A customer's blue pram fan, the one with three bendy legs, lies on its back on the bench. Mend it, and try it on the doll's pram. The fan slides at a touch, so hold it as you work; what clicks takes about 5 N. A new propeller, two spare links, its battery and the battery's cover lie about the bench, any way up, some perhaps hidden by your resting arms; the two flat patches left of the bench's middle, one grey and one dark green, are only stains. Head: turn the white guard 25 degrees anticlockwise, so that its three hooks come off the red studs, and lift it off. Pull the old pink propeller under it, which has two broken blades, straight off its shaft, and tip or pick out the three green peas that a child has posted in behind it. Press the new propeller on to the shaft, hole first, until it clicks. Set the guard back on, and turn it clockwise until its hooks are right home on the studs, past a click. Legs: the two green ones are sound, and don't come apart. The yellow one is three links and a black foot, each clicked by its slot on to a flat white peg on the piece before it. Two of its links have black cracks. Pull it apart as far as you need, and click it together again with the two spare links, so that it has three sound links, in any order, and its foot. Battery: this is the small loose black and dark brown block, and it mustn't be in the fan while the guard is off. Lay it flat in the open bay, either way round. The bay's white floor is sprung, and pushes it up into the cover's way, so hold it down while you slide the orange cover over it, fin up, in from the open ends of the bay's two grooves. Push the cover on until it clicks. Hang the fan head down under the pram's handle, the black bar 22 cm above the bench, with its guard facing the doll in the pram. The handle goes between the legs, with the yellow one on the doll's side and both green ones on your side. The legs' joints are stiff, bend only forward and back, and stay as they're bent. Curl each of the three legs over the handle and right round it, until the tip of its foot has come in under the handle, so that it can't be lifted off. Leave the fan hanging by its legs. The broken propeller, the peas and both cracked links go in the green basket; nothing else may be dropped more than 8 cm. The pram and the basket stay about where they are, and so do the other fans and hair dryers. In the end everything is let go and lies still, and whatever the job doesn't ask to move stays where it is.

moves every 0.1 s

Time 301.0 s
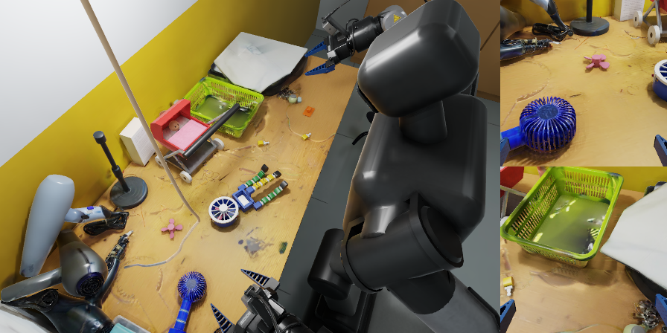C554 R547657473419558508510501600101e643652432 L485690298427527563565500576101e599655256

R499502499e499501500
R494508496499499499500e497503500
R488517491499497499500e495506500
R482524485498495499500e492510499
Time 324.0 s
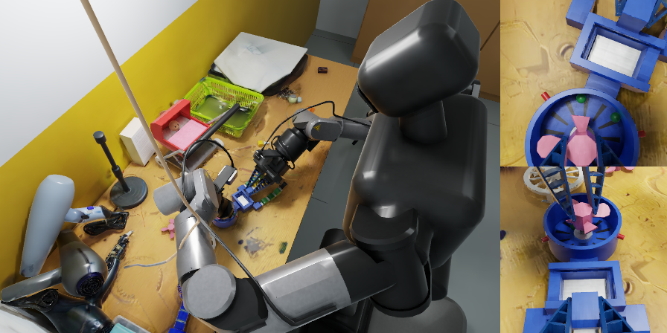C554 R497707375435556449439500579018e606678418 L478707360521591536587500451019e487631277

R501503502 L500487501
R501503502 L500487501
R501503502 L506493501
R501503502 L512500501
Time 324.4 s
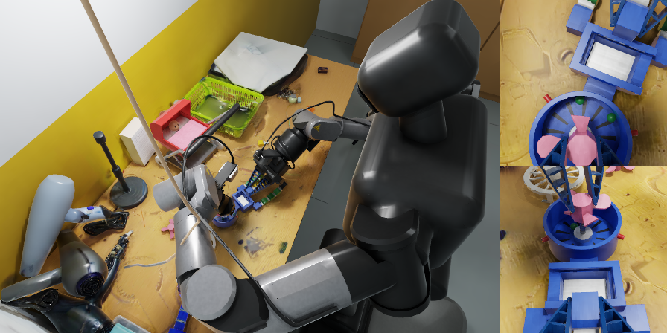C554 R497707375435556449439500579018e606678418 L479704360520591537587500451019e487629276

R501503502 L513503500
R501503502 L507506498
R501503502 L502508499
R501503502 L501509499
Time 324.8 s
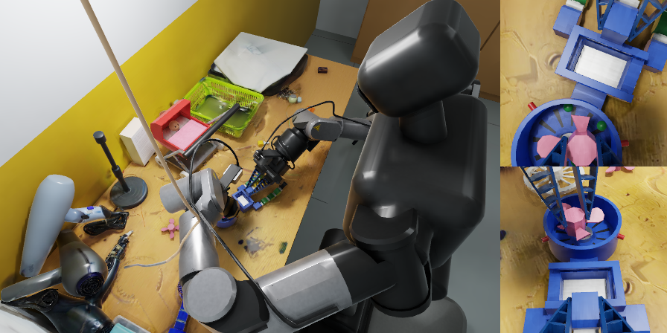C554 R497707375435556449439500579018e606678418 L481707360520591537587500451019e487630275

R501503502 L501509500
R501503502 L501509500
R501503502 L501508500
R501503502 L500504499
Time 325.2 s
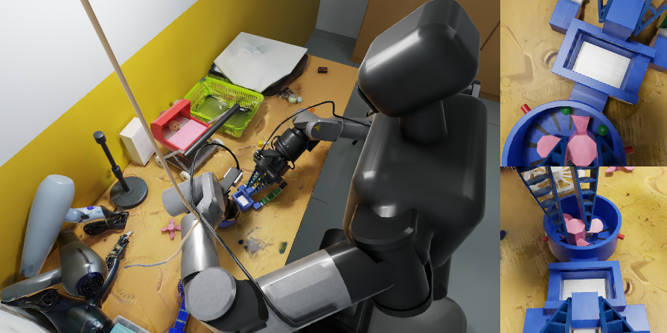C554 R497707375435556449439500579018e606678418 L481710360520591537587500451019e487632276

R501503502
R501503502 L501500500500500500514
R501503502 L501499500500500500509
R501503502 L501499500500500500506
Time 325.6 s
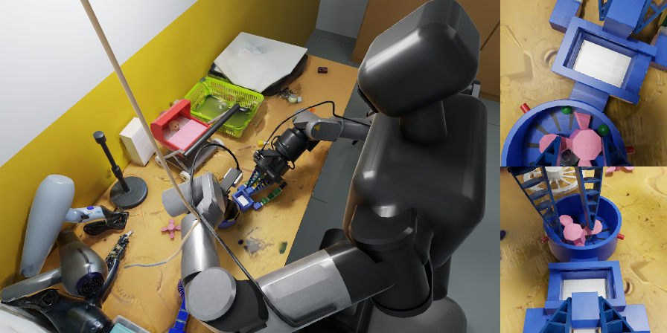C554 R497707375435556449439500579018e606678418 L481710360520591537587501451028e487632276

R501503502
R501503502
R501503502
R501503502 L501477500
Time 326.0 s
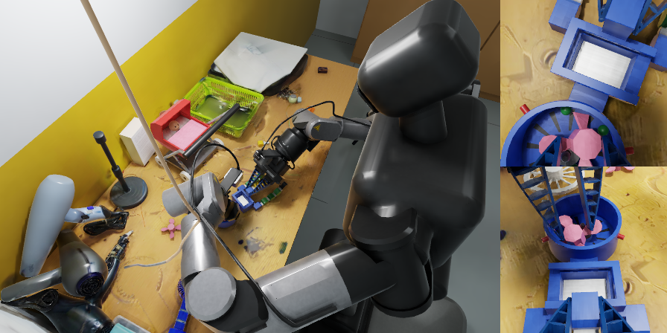C554 R497707375435556449439500579018e606678418 L482709360521591536587500451028e487631276

R501503502 L500454499
R501503502 L497465503
R501503502 L498489502
R501503502
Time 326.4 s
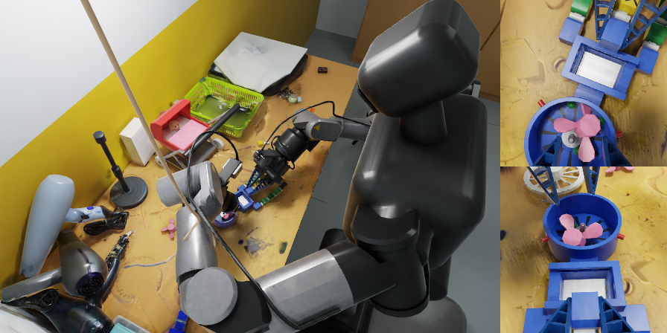C554 R497707375435556449439500579018e606678418 L481699360520591537587501451028e487627275

R501503502
R501503502
R501503502
R501503502
R501503502
R501503502 L491500500500496500500e500500501
R501503502 L465504498500485500500e500501501
R501503502 L434508493500471500500e500503501
R501503502 L416510483500464500500e501505501
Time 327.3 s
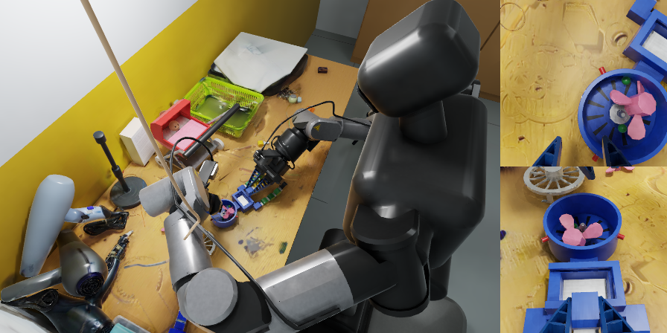C554 R497707375435556449439500579018e606678418 L463701358509591541598500478028e487627275

R501503502 L415511473500463500500e501505501
R501503502 L429510469500468500500e501504500
R501503502 L455507477500480500500e500503500
R501503502 L482503491500492500500e500501500
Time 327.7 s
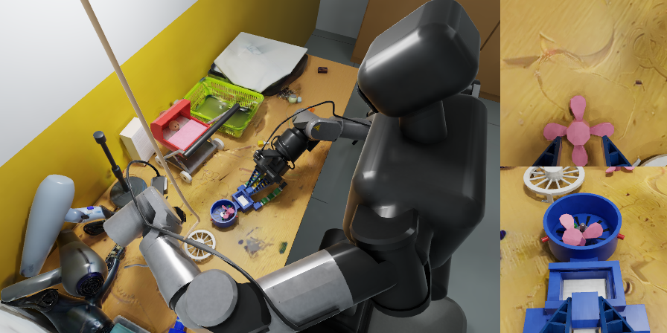C554 R497707375435556449439500579018e606678418 L438705347494591541599500516028e487628275

R501503502 L497500500
R501503502
R501503502
R501503502
R501503502
R501503502
R501503502
R501503502
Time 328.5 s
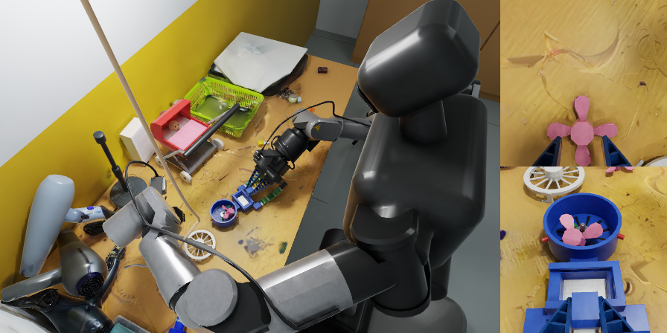C554 R497707375435556449439500579018e606678419 L438704348493591541599500517028e487628275

R504486507
R506468512
R503454514
R502450513500501503490
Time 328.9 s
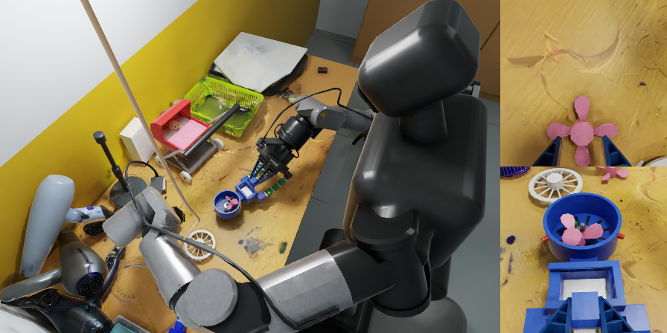C554 R500696379436558450439502579018e605675423 L438704348493591541599500517028e487628275

R503451513501501503490
R502451513501500503490
R502452513501500503490
R502452514501500503490e491473533
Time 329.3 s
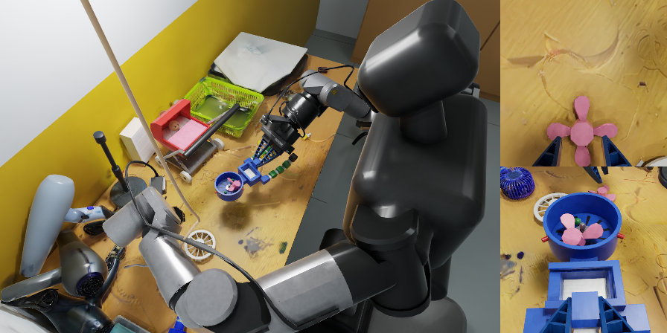C554 R503679384436558450440502580018e602670431 L438705348493591541599500517028e487628275

R501469508e496479525
R498487504502500503490
R499495499
R499496499
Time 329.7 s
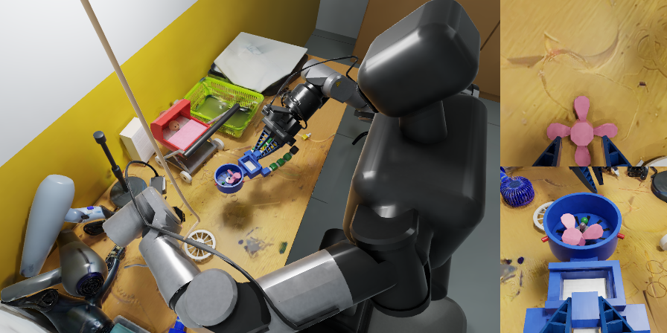C554 R503674385435558451440501580018e601666436 L438705348493591541599500517028e487628275

R499496499
R499496499
R499495499
R499495499
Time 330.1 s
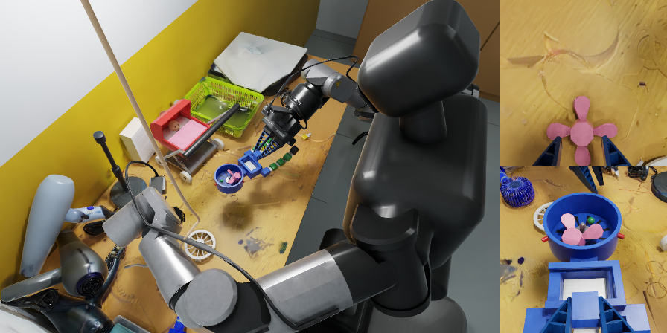C554 R503674385435558450440500580018e601666436 L438705348493591541599500517028e487628275

R499496499
R499497499
R499497499
R499497499
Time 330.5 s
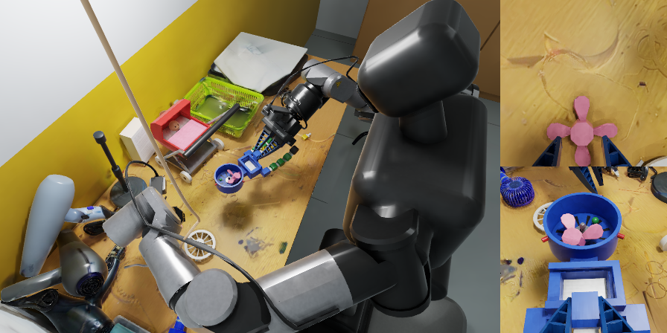C554 R503674385435558451440500580018e601666436 L438705348493591541599500517028e487628275

R499497499
R499497499
R500497499
R500498500
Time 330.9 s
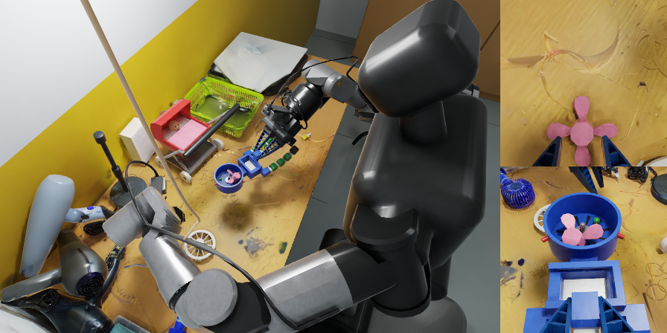C554 R503674385435557450439500580018e601666436 L438705348493591541599500517028e487628275

hold
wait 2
R501500502499500499490e501499501
R504504505498501497490e505496504
R507511512497502494490e511493507
